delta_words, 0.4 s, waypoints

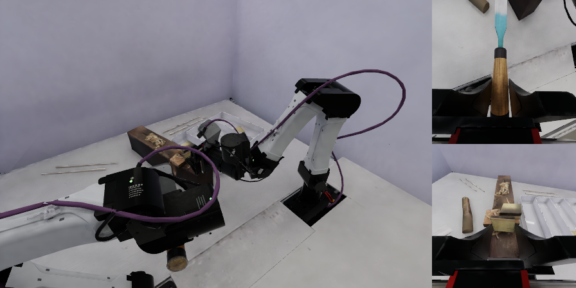R -75 492 598, -75 7 65, 65 -5 76, 48. L -93 464 301, -8 73 68, 96 -13 25, 33. Camera 633, 0 60 80, 100 0 0

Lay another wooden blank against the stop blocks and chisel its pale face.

R right 2 down 8 near 3 tipaway 1 ccw 2 tipright 4 close 13 L close 11
